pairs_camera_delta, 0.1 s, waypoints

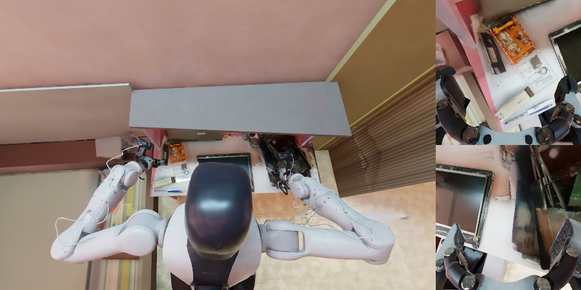R 321 114 1206, -29 -34 89, 95 -19 24, 119. L -330 62 1191, 34 -31 89, 92 30 -26, 119. Camera 1342, 0 -33 -95

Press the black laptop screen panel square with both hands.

R: position x=+4 y=+0 z=+0 rotation rx=+0.0 ry=+0.9 rz=-0.4 grip=+1 | L: position x=-3 y=-3 z=-1 rotation rx=+0.3 ry=-0.5 rz=+0.1 grip=+1
